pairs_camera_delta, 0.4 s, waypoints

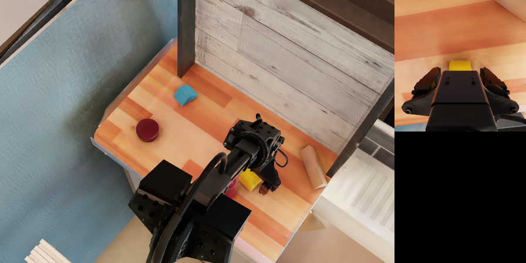R 95 73 854, 0 41 91, 70 66 -29, 56. Camera 842, 0 -41 -91

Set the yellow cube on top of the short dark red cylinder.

position x=+0 y=+5 z=+10 rotation rx=-0.4 ry=-0.2 rz=-0.1 grip=-3
